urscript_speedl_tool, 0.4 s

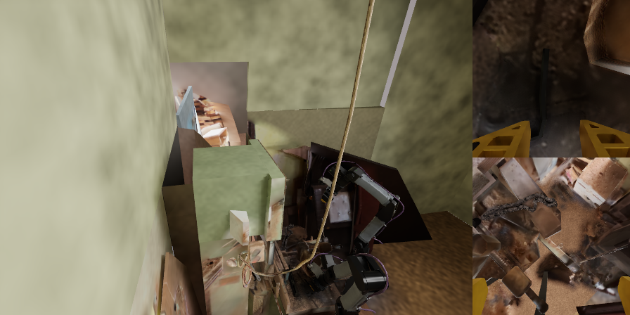R 558 819 1114, -41 86 29, 56 -1 83, 93. L 440 1166 769, -23 90 37, 82 -3 57, 32. Camera 1201, 0 44 90, 100 0 0

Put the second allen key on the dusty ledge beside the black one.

speedl(in_tool([0.000, 0.000, 0.000, 0.00, 0.00, 0.00]), a=5) # right
rq_move(0) # right
speedl(in_tool([-0.012, -0.007, 0.002, 0.01, -0.03, 0.00]), a=5) # left
rq_move(164) # left
